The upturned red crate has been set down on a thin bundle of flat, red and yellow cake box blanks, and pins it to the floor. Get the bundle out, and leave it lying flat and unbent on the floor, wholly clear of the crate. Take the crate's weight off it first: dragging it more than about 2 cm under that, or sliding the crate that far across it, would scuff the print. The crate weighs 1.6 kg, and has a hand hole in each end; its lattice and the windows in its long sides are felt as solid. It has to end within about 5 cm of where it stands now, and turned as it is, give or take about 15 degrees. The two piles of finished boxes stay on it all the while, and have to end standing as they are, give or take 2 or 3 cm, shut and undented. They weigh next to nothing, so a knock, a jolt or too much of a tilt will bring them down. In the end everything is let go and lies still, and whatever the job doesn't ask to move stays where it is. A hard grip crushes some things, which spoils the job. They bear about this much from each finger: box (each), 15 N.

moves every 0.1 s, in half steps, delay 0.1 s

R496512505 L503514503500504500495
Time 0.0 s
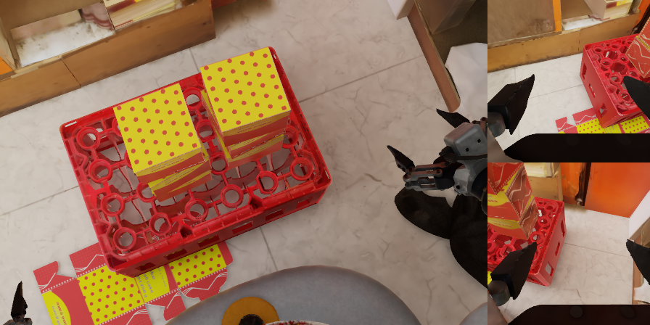C577 R564738318452559565580500559092e602702180 L411736259490558581599501511093e459681117

R490522509 L506528506502508501495
R483540517497502501486e535496521 L509552512502514501486
R477550524495502502486e547496529 L512568515503518499488
R478550514493498502489 L509562512501516498492
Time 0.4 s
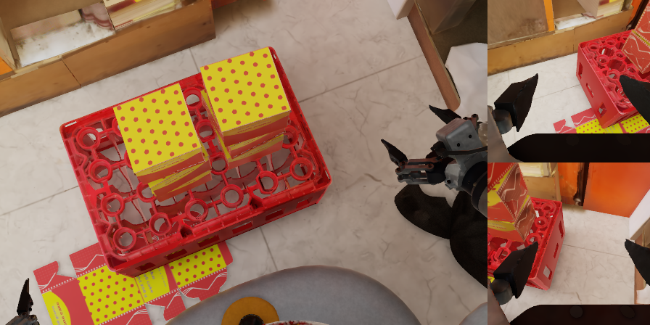C577 R562743322453559565581501558086e605702182 L413742261496556583600502503083e455682118

R479546518495500502483 L507562511500514500485
R479550524497502501487e524512534 L509566516502518501487
R474554527497502501490e530510540 L509574516503518499490
R474556525496500501484 L506576519503518499485
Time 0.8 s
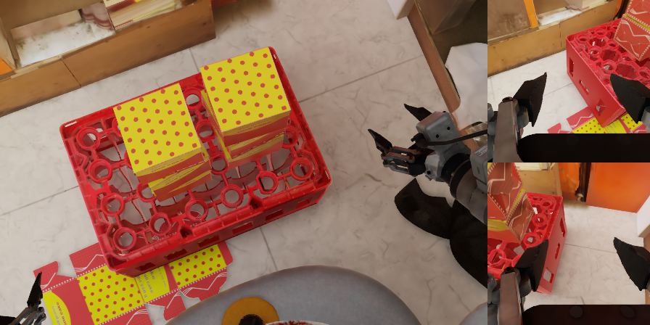C577 R558752326453560564582503557069e609705189 L416755264507554584600502490067e446686122

R474554527495500502487 L508576520502520501487
R475554529495502502490 L506574519502518501491
R475554529495502502484e511524546 L505574521502518501485
R474552531495502502487e514520550 L505574523502518501487
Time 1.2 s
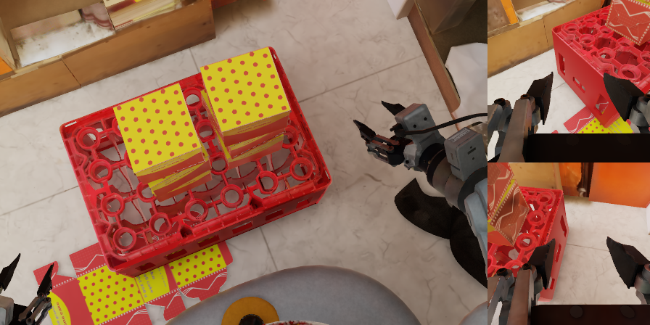C577 R553763332453562563583506556054e610710197 L418769269519552583597503476053e437693130

R475552529496500501490 L503572522502518501490
R472552531496500501484 L503574522500520500485
R474552533496502501487 L500574523500520500487
R475550536496502501490 L498572525502518501491
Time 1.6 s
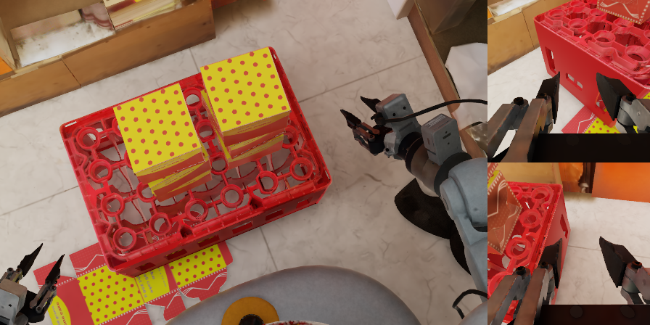C577 R548773338453563562583508555037e610715206 L420782274531550581593503462036e430702141

R474550533495502502484e495522549 L500574525502518501485
R474550533495502502487e497520550 L501574528502518501487
R474550533496500501490 L501572528502516501490
R473546535497500501486 L499568527503516499486
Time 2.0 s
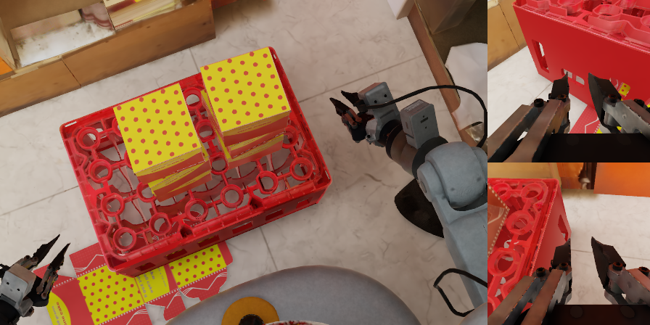C577 R542782345453564560584511554021e608720215 L421796280542549577586505450020e426711155

R478542533497502501489 L498562525501516498489
R481536523497502501492 L495552521500512500493
R484528520e498508531 L497542516500508500500
R488522515498500499500e505502527 L500532511500506500500
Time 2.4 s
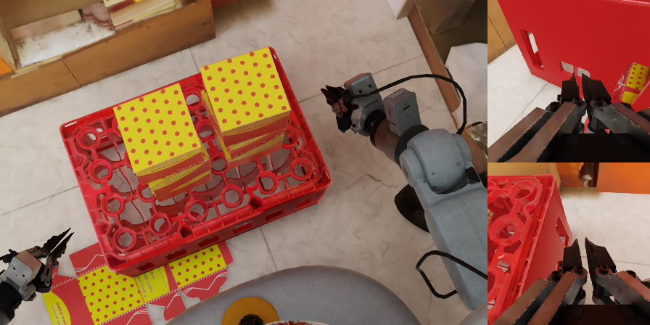C577 R538790351452564560584513553008e604724222 L422806285550547573580506441007e424718169

R492518512498500499493 L499526510500506500493
R492514510497500501493 L499522508500506500493
R493512508 L499518508
R494510506 L501516504500502500500
